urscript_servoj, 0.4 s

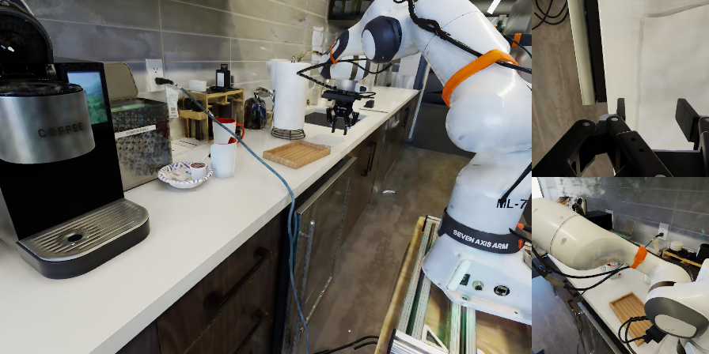R joints -32 50 -26 -70 23 116 31, 485 -575 60, -1 1 -100, 100 -5 -1, 52. Camera 86 638 375, 48 -77 -41, -83 -55 6
servoj([-0.5655, 0.8706, -0.4584, -1.2167, 0.4004, 2.0191, 0.5436])
rq_move(105)

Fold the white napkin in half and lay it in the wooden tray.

servoj([-0.5909, 0.9633, -0.4359, -1.1628, 0.4232, 2.0760, 0.5145])
